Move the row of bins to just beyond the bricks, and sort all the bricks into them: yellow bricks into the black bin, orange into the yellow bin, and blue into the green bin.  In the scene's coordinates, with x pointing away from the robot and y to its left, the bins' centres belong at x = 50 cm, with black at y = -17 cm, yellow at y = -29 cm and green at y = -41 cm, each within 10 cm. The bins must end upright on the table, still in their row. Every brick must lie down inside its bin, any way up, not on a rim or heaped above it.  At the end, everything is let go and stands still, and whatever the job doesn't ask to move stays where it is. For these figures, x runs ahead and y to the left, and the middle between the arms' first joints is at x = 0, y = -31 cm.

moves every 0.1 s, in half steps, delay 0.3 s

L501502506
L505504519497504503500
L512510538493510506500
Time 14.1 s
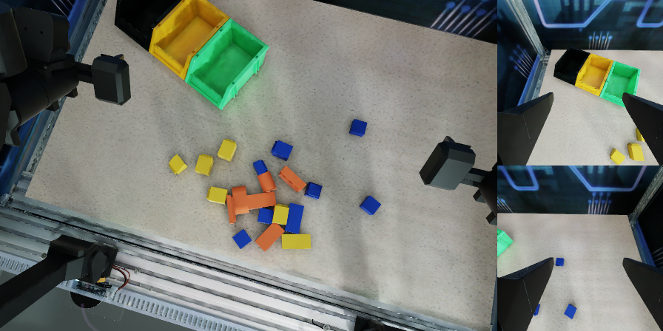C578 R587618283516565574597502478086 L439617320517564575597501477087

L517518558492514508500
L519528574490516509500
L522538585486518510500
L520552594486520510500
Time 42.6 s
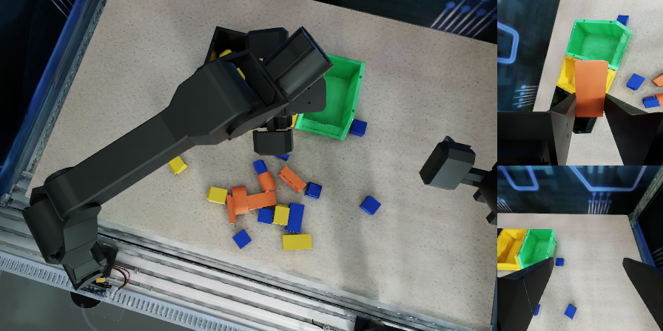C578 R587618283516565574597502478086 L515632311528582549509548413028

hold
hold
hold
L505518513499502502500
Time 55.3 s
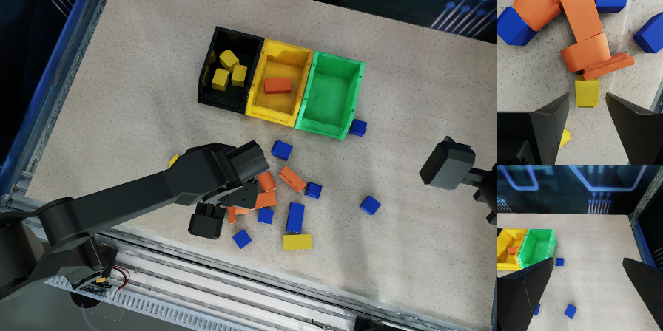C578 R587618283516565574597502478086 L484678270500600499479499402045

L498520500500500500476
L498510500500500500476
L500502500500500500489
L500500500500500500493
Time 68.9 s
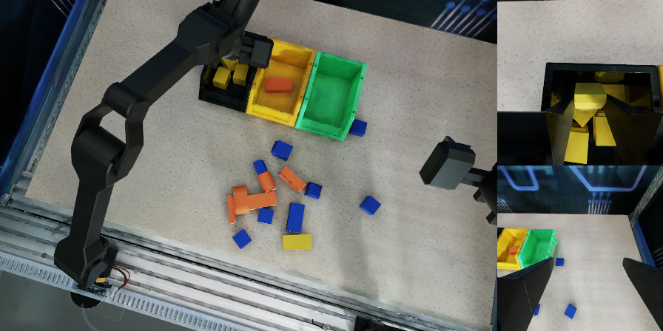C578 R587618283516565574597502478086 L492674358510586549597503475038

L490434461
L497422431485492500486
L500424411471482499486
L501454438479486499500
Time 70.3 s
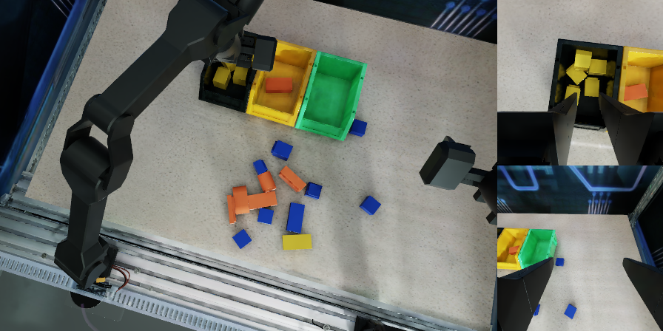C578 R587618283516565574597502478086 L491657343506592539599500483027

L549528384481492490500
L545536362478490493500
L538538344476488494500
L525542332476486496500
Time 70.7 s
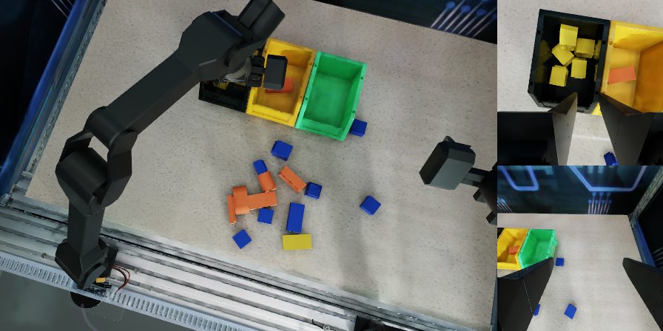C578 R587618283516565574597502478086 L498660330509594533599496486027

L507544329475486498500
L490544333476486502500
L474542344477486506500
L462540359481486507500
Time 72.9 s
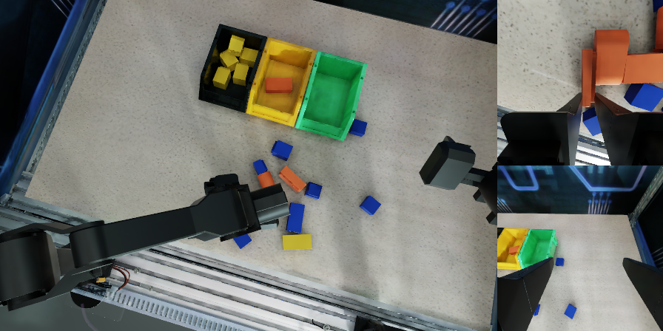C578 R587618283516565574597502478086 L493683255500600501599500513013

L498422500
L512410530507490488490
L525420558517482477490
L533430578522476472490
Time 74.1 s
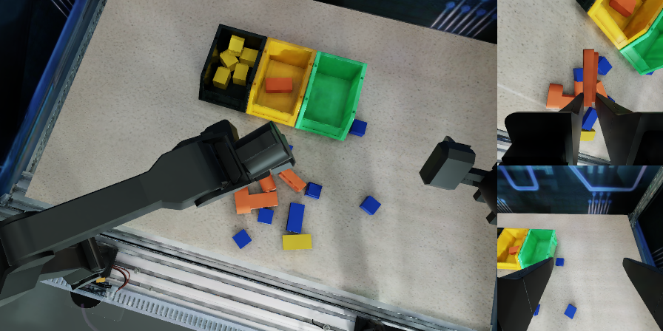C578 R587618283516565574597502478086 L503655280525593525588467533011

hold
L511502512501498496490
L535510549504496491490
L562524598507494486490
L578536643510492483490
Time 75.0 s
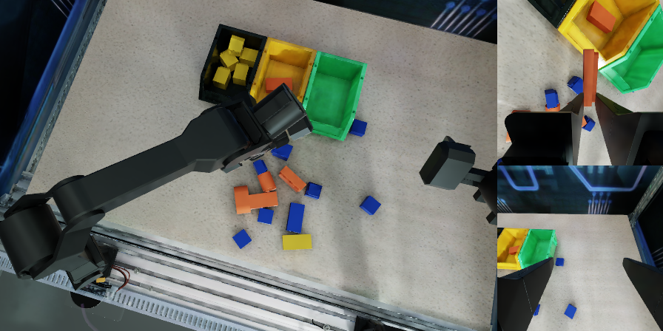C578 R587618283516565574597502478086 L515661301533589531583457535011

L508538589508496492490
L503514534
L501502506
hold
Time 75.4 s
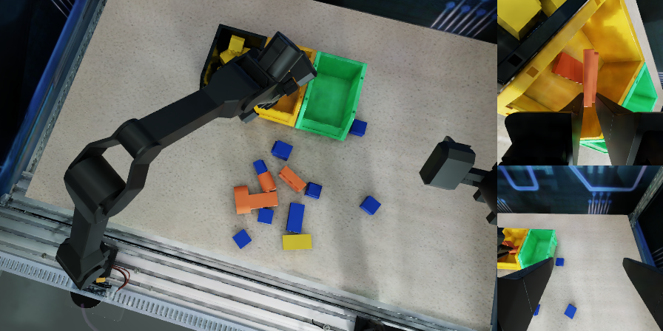C578 R587618283516565574597502478086 L521673332540582541575445536011

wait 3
L500500500500498500514
L501498498500500500513
L498496499500500500512
L495492497
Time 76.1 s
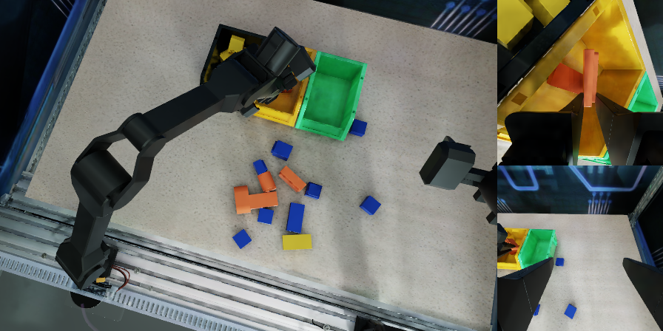C578 R587618283516565574597502478086 L522674335541581542575444535011

L480468478
L468442463
L469426450493508512522
L475428444484516525522
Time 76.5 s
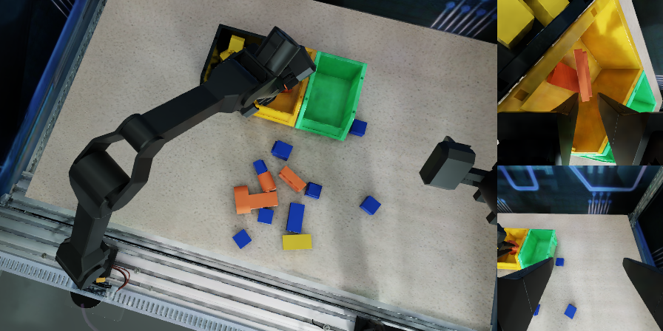C578 R587618283516565574597502478086 L521673334541581542575444535023

L487456464488512518511
L495486489495502505500
L500506500
hold
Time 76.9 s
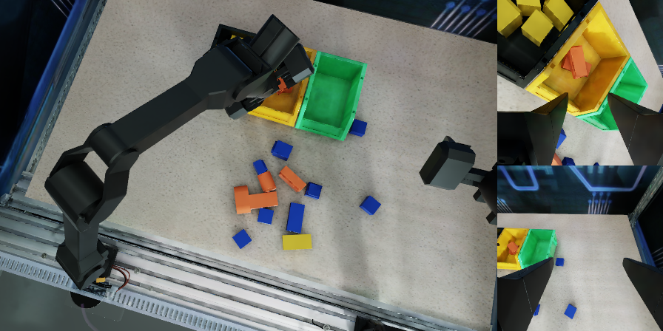C578 R587618283516565574597502478086 L516659325536587534582453533046

hold
hold
hold
hold
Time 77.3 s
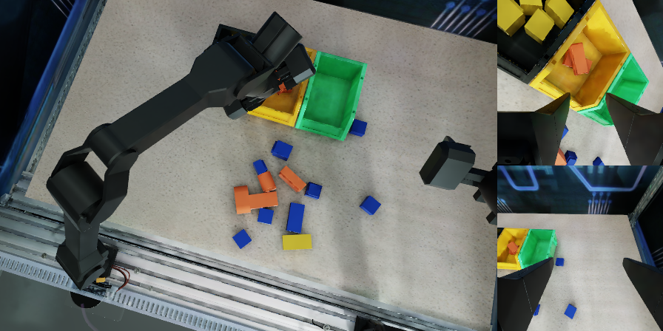C578 R587618283516565574597502478086 L516658324535588533583454533044

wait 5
L498508486497504503500
L494528446490510511500
L486552396483516521500
L473570354475522531500
L451576335473524538500
L434570333473526540500
L427558352476524537500
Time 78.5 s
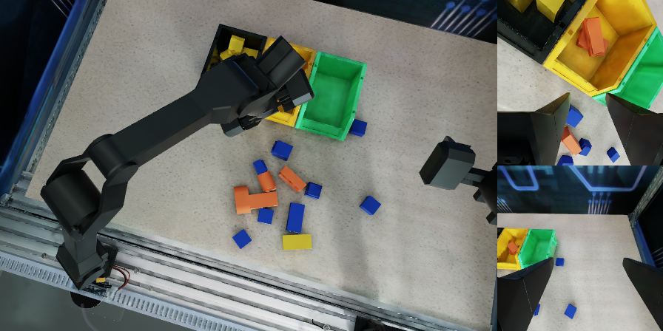C578 R587618283516565574597502478086 L514665310528593523589465530044

L431544384483520529500
L453524430490512519500
L480508472496504507500
L497500495
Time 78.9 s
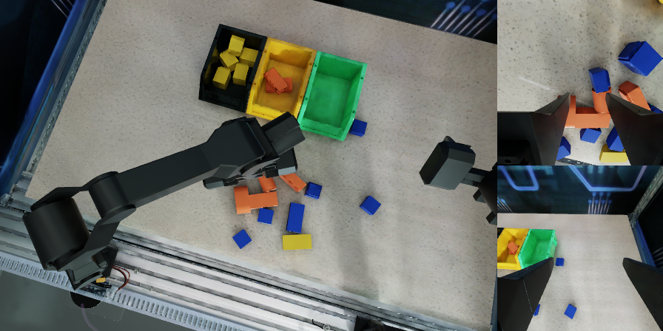C578 R587618283516565574597502478086 L501676279506600504598494518044

hold
hold
hold
L500512498
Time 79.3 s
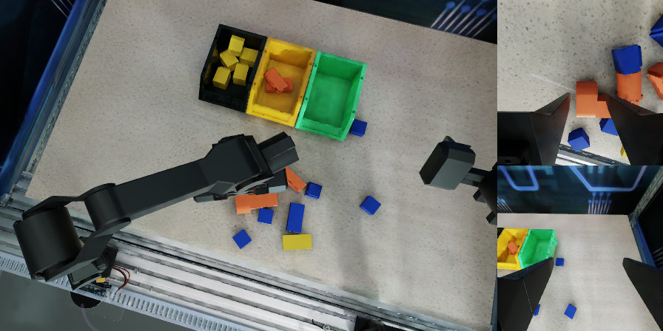C578 R587618283516565574597502478086 L497678273500600501599500514044

L500524498500502500500
L500528500
L500528500
L502526500
L502528500
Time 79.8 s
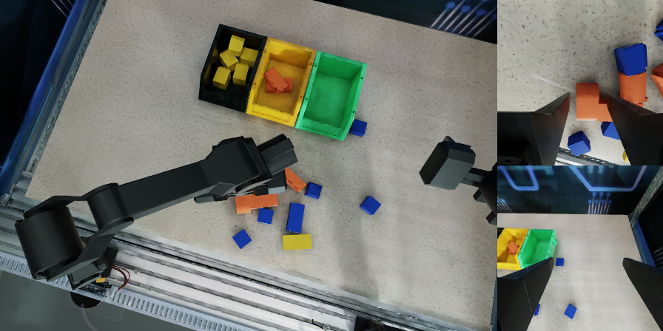C578 R587618283516565574597502478086 L497681273501600501599499514044

L500518500500500502476
L498508499499500502476
L500500500500500500488
L500500500500500500494
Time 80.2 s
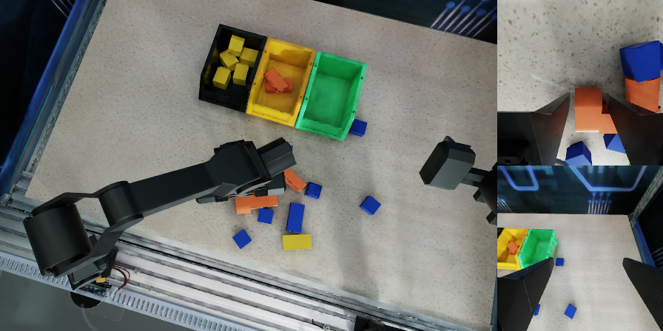C578 R587618283516565574597502478086 L497686273500600501599499514039

L500462500500500500494
L500422500500500500494
L512412530514506497504
L523424556530514494500
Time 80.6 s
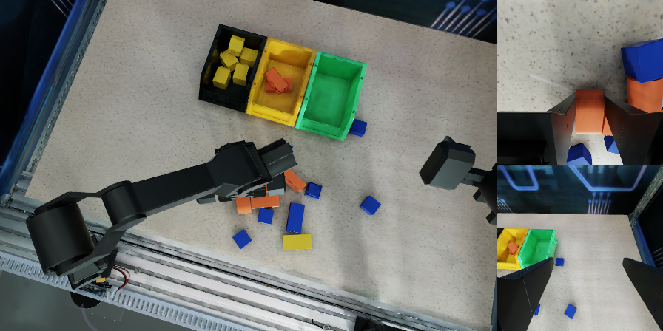C578 R587618283516565574597502478086 L497686273500600500599500513028

L530434575538518494500
L531438579538518494500
L533442580537518492500
L534442582538518494500
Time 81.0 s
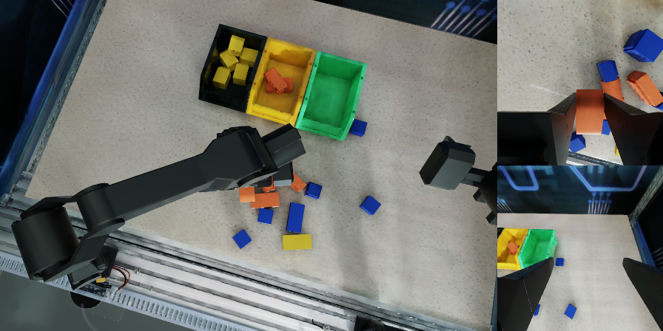C578 R587618283516565574597502478086 L500670280503599513600496507028

L533440580538518494500
L533442580538520494500
L535444580537520492500
L534442582537518492500
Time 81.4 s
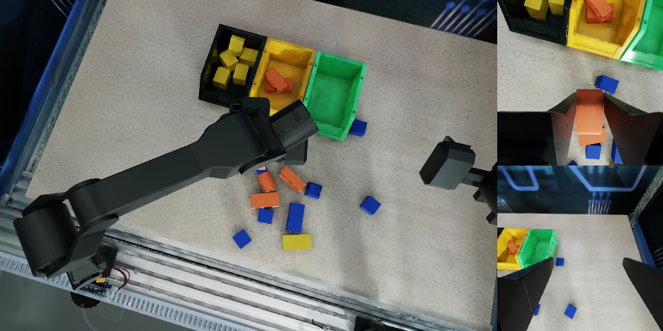C578 R587618283516565574597502478086 L507659296510593536599492492028

L521466548522510496500
L508488514508504500500
hold
hold
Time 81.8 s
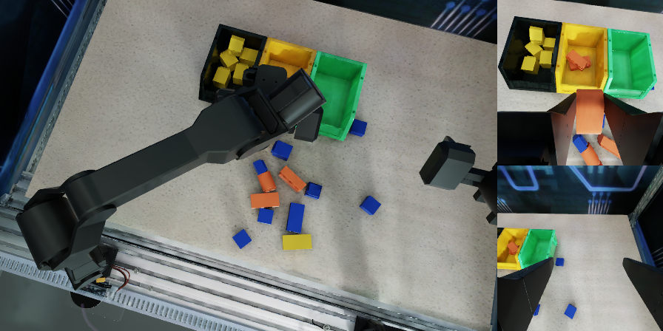C578 R587618283516565574597502478086 L513649312521581555597491476028

hold
hold
L507502513
L525512539503502497500
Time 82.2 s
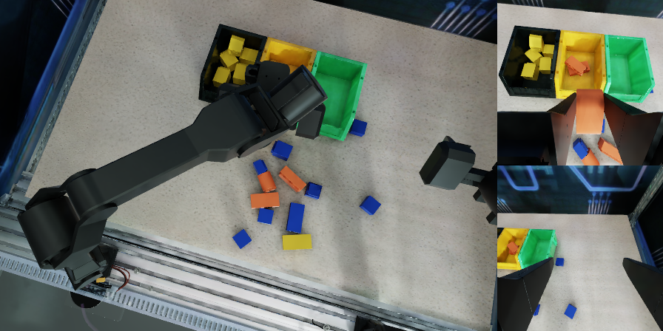C578 R587618283516565574597502478086 L514649312521580556597492475028

L544524575507502496500
L556542603510504498500
L556554620512506497500
L546564624512506497500
L536564615512506497500
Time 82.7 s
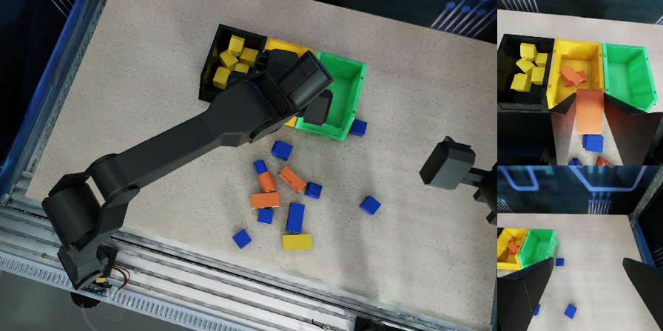C578 R587618283516565574597502478086 L520653323523578559596491474028

L523558591510504499500
L513536557506502500500
L506514523
L503502505
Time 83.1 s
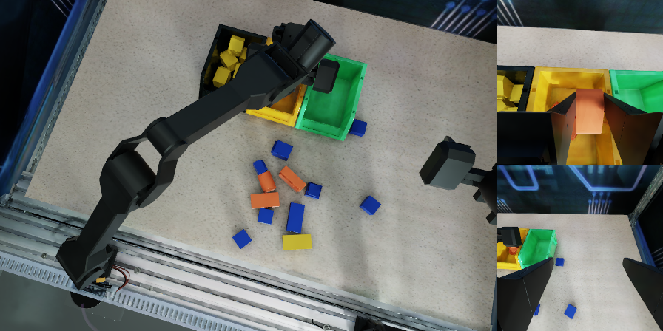C578 R587618283516565574597502478086 L527666346526573563595492470028

hold
hold
hold
L500498500502500500514
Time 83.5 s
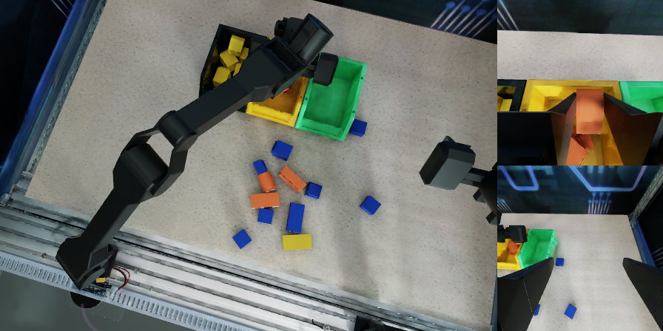C578 R587618283516565574597502478086 L528669351526572564595493469028

L500500498500502500513
L499498494500502500509
L497492495
L488470470
L476448448
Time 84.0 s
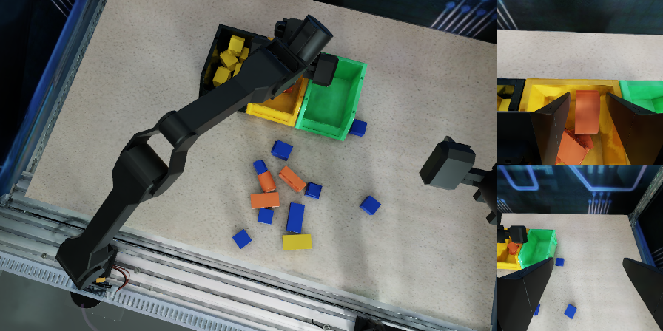C578 R587618283516565574597502478086 L528670351527572564595492469040

L480430429484494496537
L483426426469486493537
L488454454478488495523
L498484484493496498500
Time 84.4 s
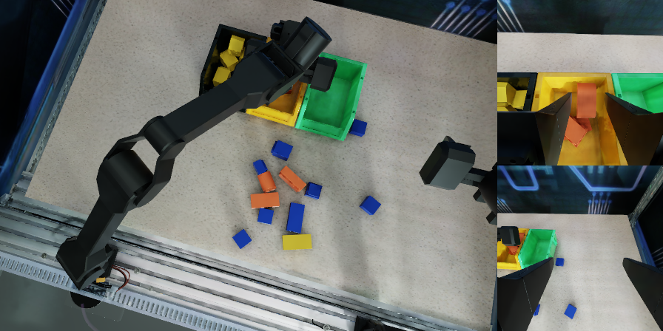C578 R587618283516565574597502478086 L526662344527572563595492469047

L498504500
hold
hold
hold
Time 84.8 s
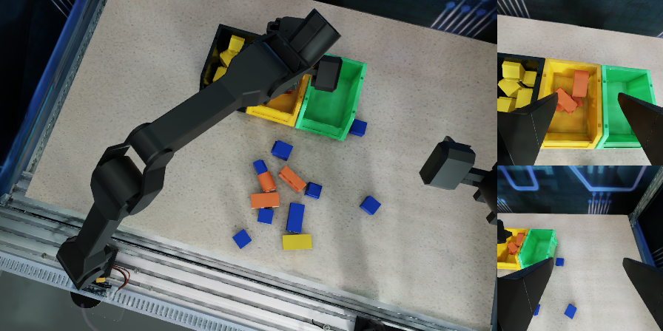C578 R587618283516565574597502478086 L525654336525579556596486476075

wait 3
L504508484496500499500
L510528442483500498500
L512556387465498499500
L506576337451492502500
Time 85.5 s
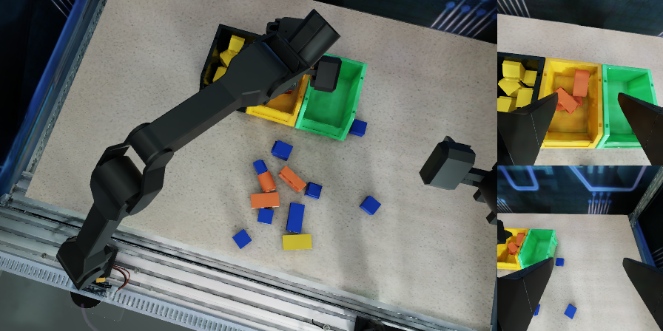C578 R587618283516565574597502478086 L524654336525579556596486476075

L489586305445486510500
L465580292442482517500
L446570299447480520500
L432554325455478524500
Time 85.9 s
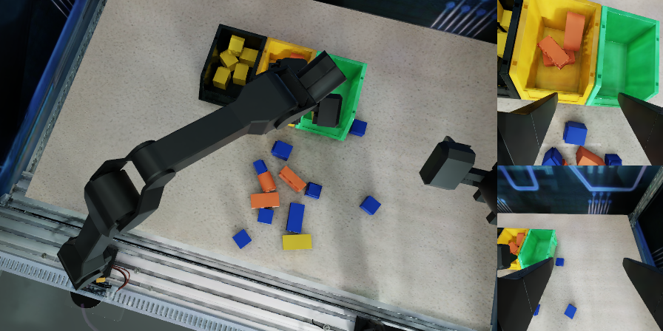C578 R587618283516565574597502478086 L525665311522591536597482485075

L436540366467480523500
L456520418481486515500
L481506468493494506500
L495500495
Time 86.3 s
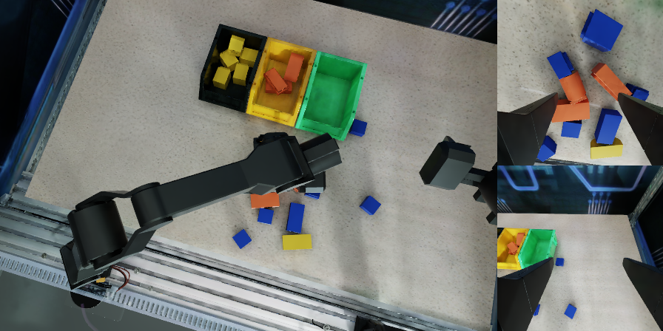C578 R587618283516565574597502478086 L515677274505600506600495504075

hold
hold
hold
L500512502
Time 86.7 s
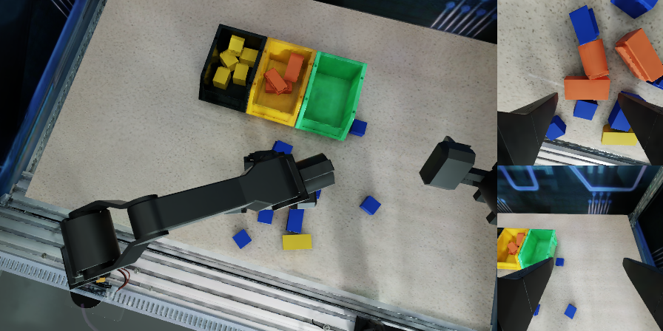C578 R587618283516565574597502478086 L511678266500600500600500508075

L500526500
L500528500
L500526500
L500524502
L499524502
L500514500500502500478
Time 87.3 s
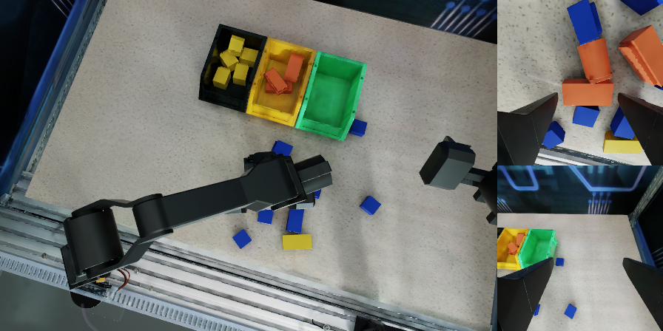C578 R587618283516565574597502478086 L511682267500600500600500508075

L500506498500502502478
L498502500500500502489
L500502500500500500493
L500462500500500500493
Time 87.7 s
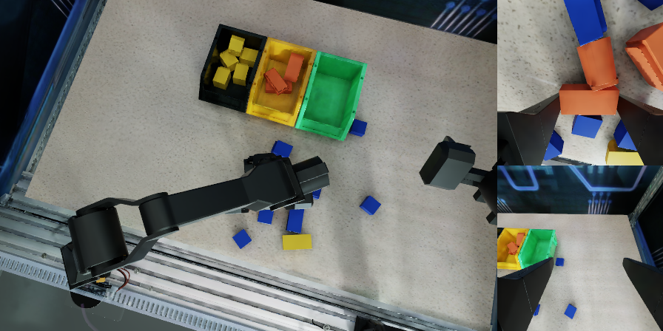C578 R587618283516565574597502478086 L511686267500600500600500508062

L500422498500500500493
L504406532510514499490
L504418565519528501490
L508428589525534502504
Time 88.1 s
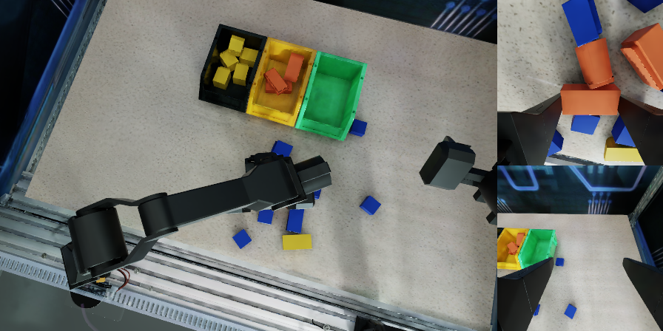C578 R587618283516565574597502478086 L511682267500600501600500507060

L511434592525534502500
L511438592525534502500
L509438593525534502500
L509438593526534504500
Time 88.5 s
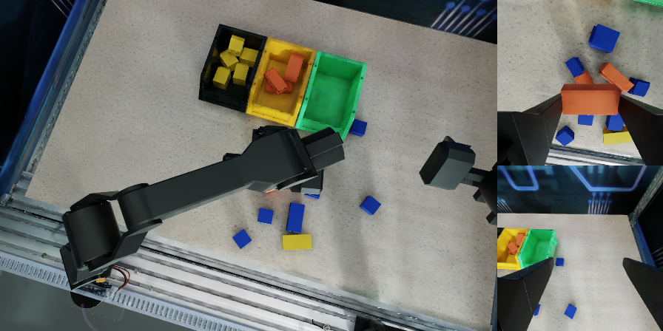C578 R587618283516565574597502478086 L512666280501599512599500489059

L510436595525534502500
L506462556515520502500
L501488520504506501500
hold
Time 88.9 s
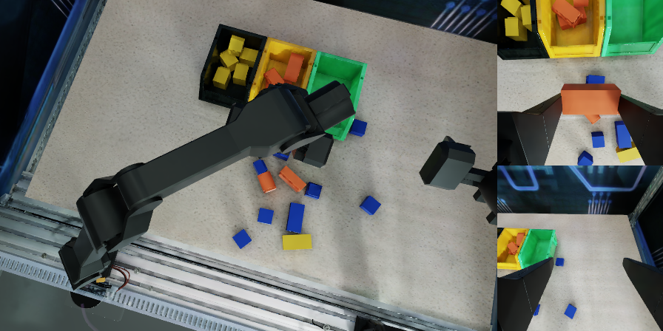C578 R587618283516565574597502478086 L515654298505596528594505466060

hold
hold
hold
hold
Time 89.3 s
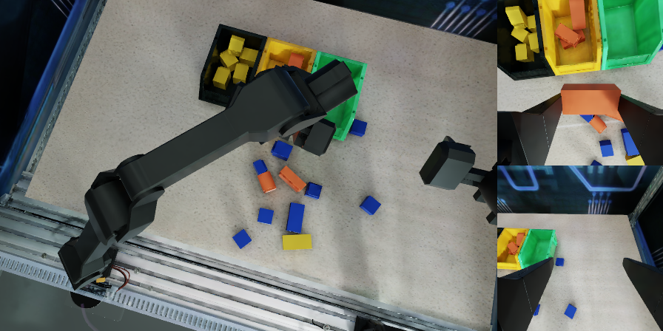C578 R587618283516565574597502478086 L515651303506595531592507460060

L503502503500502500500
L504512517502510501500
L511520534506518500500
L515532552509526504500
L517538566512532505500
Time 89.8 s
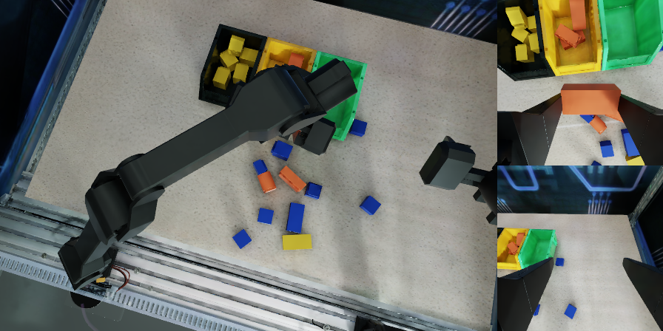C578 R587618283516565574597502478086 L516651304507595531591507459060

L516542577514538507500
L513544581518540506500
L508544580518540508500
L505544577519536510500
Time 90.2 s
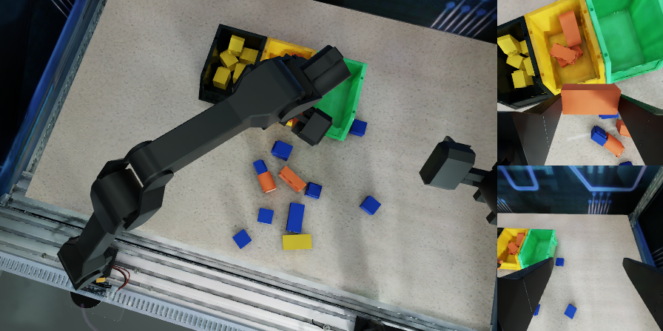C578 R587618283516565574597502478086 L518658315511593535581512443060

L501538570517534510500
L497532561517528510500
L497526546512522507500
L497516528507512504500
